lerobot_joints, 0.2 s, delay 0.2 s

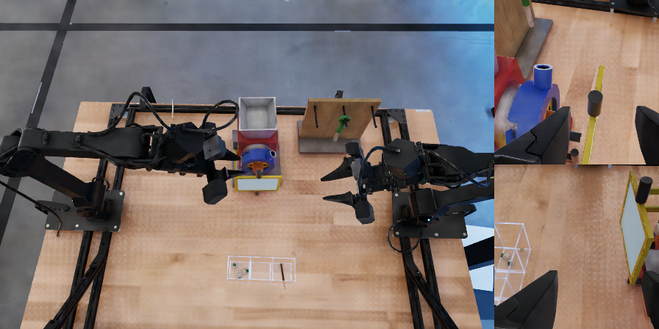R joints 1 49 48 -29 -1 0, -10 -160 268, -3 86 -50, 100 3 0, 41. L joints 2 78 72 -29 -9 -7, 33 50 288, 18 -80 -57, -98 -21 -1, 33. Camera -308 19 1022, 43 1 -91, 2 -100 0
{"right_j1.pos": 1.2, "right_j2.pos": 48.9, "right_j3.pos": 48.2, "right_j4.pos": -29.5, "right_j5.pos": -0.6, "right_j6.pos": 0.1, "right_grip.pos": 51, "left_j1.pos": 1.7, "left_j2.pos": 77.6, "left_j3.pos": 72.1, "left_j4.pos": -29.3, "left_j5.pos": -9.2, "left_j6.pos": -6.5, "left_grip.pos": 41}

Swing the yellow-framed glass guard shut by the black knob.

{"right_j1.pos": 1.2, "right_j2.pos": 48.9, "right_j3.pos": 48.2, "right_j4.pos": -29.5, "right_j5.pos": -0.6, "right_j6.pos": 0.1, "right_grip.pos": 53, "left_j1.pos": 1.5, "left_j2.pos": 77.2, "left_j3.pos": 72.4, "left_j4.pos": -30.0, "left_j5.pos": -9.4, "left_j6.pos": -6.6, "left_grip.pos": 42}
